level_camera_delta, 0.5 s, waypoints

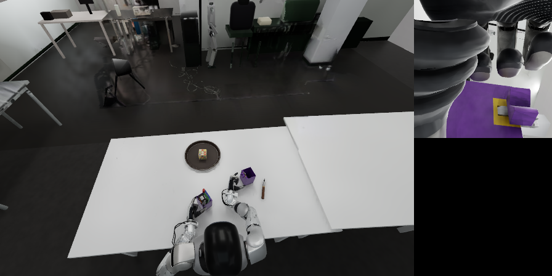R 205 1013 487, 94 1 35, 35 1 -94, 80, tips -15 -56 134, -16 -154 126, 4 -79 86, 19 -84 84, 33 -87 74. L -52 1001 331, 79 26 55, -57 0 82, 69, tips -18 58 138, -20 142 132, -1 79 85, 14 83 83, 28 83 77. Camera 1062, -1 77 64, 100 2 0

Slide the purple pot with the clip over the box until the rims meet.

R522500509500500500498t500499500i500500500m500500500r500500500 L500500500500500500457t500500500i500500500
